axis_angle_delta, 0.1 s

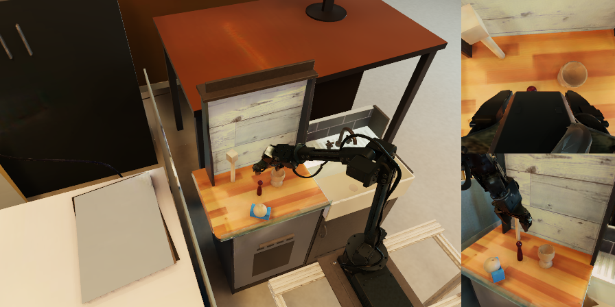R 330 134 149, 45 -2 -89, -3 -100 1, 55. Camera -270 427 931, 65 -19 -73, -29 -96 -1

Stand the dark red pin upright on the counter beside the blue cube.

position: -0.2 0.1 0.1; rotation: 0.75 0.22 0.62 0.1; gripper: 5.6
